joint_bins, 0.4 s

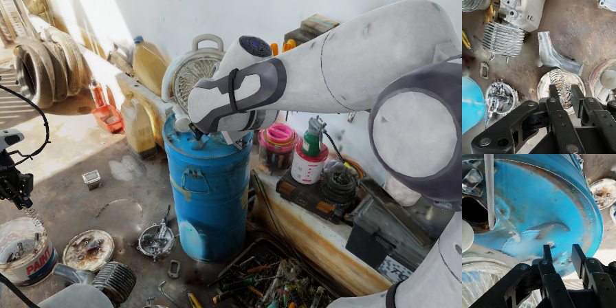R joints -24 9 49 -125 8 157 -28, 585 48 600, 33 33 -88, -70 71 1, 28. L joints 49 27 -17 -108 3 119 31, 472 546 440, -18 -22 -96, -1 97 -23, 20. Camera -110 5 1150, 74 -4 -67, -3 -100 2

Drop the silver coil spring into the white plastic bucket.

138 134 109 143 91 105 174 81 111 149 148 146 160 136 109 0
